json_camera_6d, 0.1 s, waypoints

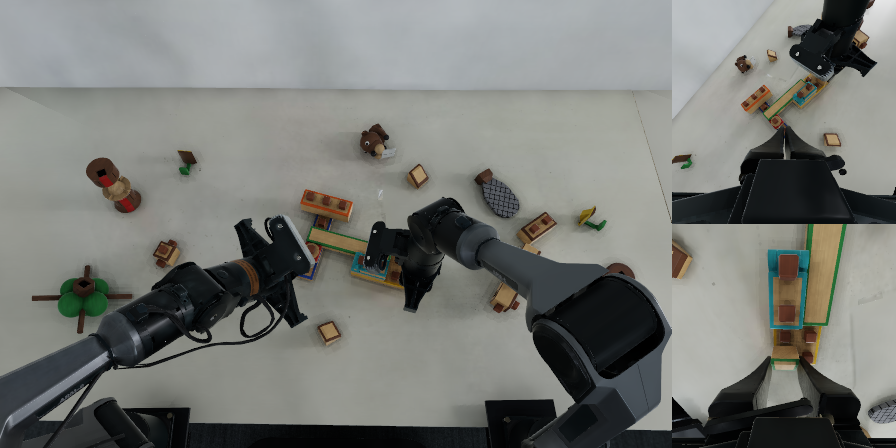R 138 92 841, 1 42 91, 28 -87 40, 31. L -60 59 724, 43 -10 89, 51 85 -15, 0. Camera 849, 0 -42 -91
{"right": {"position": [0.138, 0.092, 0.841], "rotation": [-0.959, -0.254, 0.125, 0.283, -0.872, 0.400], "gripper": 0.031}, "left": {"position": [-0.060, 0.059, 0.724], "rotation": [0.745, -0.518, -0.421, 0.507, 0.849, -0.148], "gripper": 0.000}}

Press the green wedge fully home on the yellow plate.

{"right": {"position": [0.138, 0.092, 0.841], "rotation": [-0.959, -0.255, 0.125, 0.284, -0.872, 0.399], "gripper": 0.000}, "left": {"position": [-0.061, 0.058, 0.725], "rotation": [0.747, -0.514, -0.422, 0.504, 0.851, -0.145], "gripper": 0.000}}
